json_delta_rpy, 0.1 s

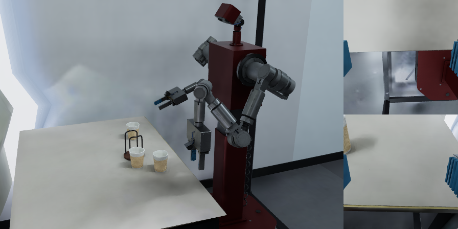R 282 -388 125, 93 0 -38, 1 -100 2, 74. L 366 383 133, 0 -3 -100, -1 -100 3, 74. Camera 946 1680 857, -32 -88 -34, -94 34 0

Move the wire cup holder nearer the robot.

{"right": {"position": {"x": 7.6, "y": 12.1, "z": -5.1}, "rotation": {"roll": 2.4, "pitch": 0.2, "yaw": -0.1}}}
